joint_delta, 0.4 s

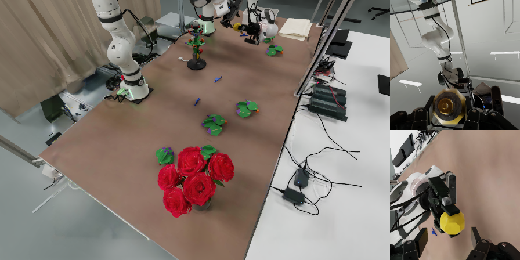R joints 26 -1 19 -121 38 155 35, 458 -18 379, 24 62 -75, -23 -71 -67, 67. L joints -6 49 -26 -87 -80 83 -37, 469 13 337, -53 -80 29, 85 -49 22, 45. Camera 859 -1159 866, -32 51 -80, 86 50 -3

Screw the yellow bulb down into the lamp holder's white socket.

R503524505507501520497501 L499503499505500500497460
